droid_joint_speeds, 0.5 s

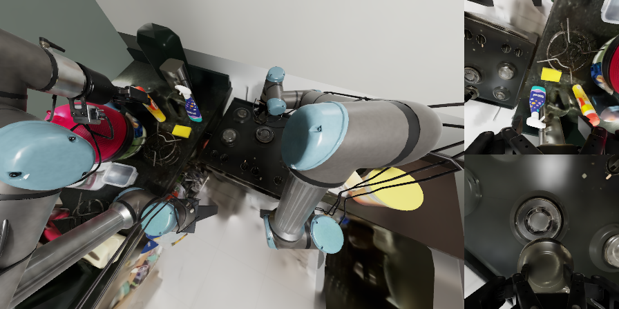R joints 94 -61 98 -133 -88 -20, 631 -115 146, 9 4 -100, -42 91 0, 58. L joints 72 -127 112 -103 -82 -16, 370 366 525, 49 -1 -87, 0 100 -1, 87. Camera 68 8 855, 36 7 -93, 7 -100 -4

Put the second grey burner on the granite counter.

[0.37, 0.30, -0.60, 0.30, -0.04, 0.37, 0.79, 0.00, 0.00, 0.00, 0.00, 0.00, 0.00, 0.00]
